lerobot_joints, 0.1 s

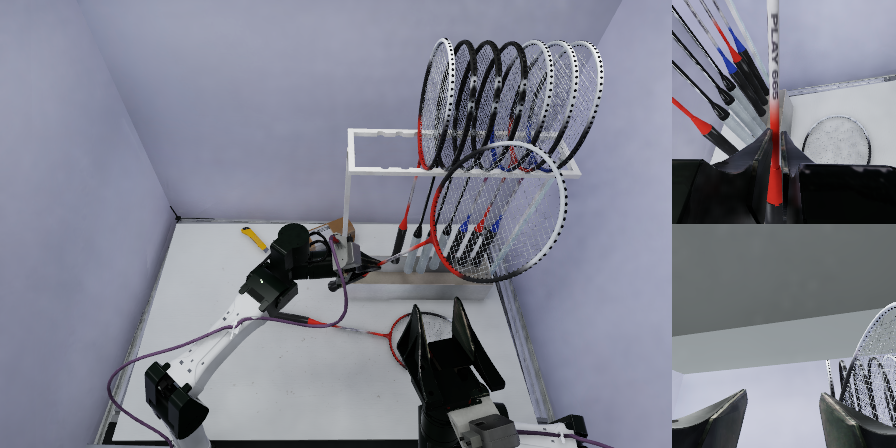R joints 85 61 65 79 24 -69, 112 -146 645, 39 6 92, 24 -97 -3, 55. L joints -39 100 105 -7 46 20, 329 -94 423, 12 -99 0, -94 -12 -32, 7. Camera -124 -2 1129, 62 0 -78, 2 -100 2
{"right_j1.pos": 84.6, "right_j2.pos": 60.9, "right_j3.pos": 65.1, "right_j4.pos": 78.6, "right_j5.pos": 23.7, "right_j6.pos": -68.6, "right_grip.pos": 58, "left_j1.pos": -39.2, "left_j2.pos": 99.9, "left_j3.pos": 104.8, "left_j4.pos": -7.1, "left_j5.pos": 45.6, "left_j6.pos": 20.4, "left_grip.pos": 7}

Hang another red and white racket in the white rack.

{"right_j1.pos": 85.8, "right_j2.pos": 62.0, "right_j3.pos": 66.7, "right_j4.pos": 78.1, "right_j5.pos": 22.2, "right_j6.pos": -69.6, "right_grip.pos": 58, "left_j1.pos": -39.0, "left_j2.pos": 97.7, "left_j3.pos": 105.3, "left_j4.pos": 0.3, "left_j5.pos": 45.5, "left_j6.pos": 18.7, "left_grip.pos": 0}
